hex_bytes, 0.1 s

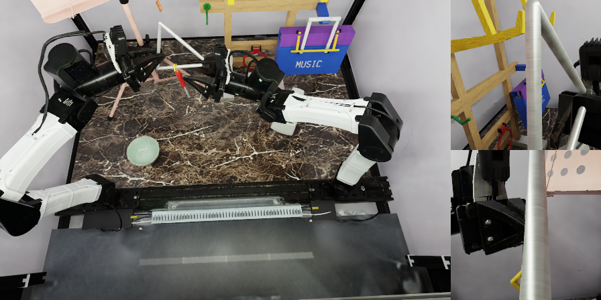R -92 495 422, -95 -26 15, 16 0 99, 44. L -163 454 435, 91 -8 42, 42 12 -90, 8. Camera 878, -1 92 38, 100 1 0

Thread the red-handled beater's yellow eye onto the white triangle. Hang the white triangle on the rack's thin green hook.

80F8027AC7FF80E80086E8078017FD800800800FFF
